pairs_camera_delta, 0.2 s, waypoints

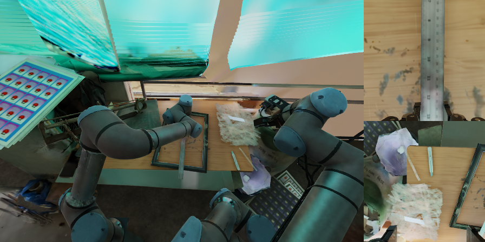R 370 20 706, -1 22 98, -100 0 -1, 87. L 14 84 1126, -3 65 76, -100 -7 3, 31. Camera 959, 2 -65 -76

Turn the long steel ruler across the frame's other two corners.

R: position x=+0 y=+0 z=+0 grip=+1 | L: position x=+1 y=-1 z=+3 rotation rx=+0.5 ry=-14.9 rz=-17.3 grip=-10
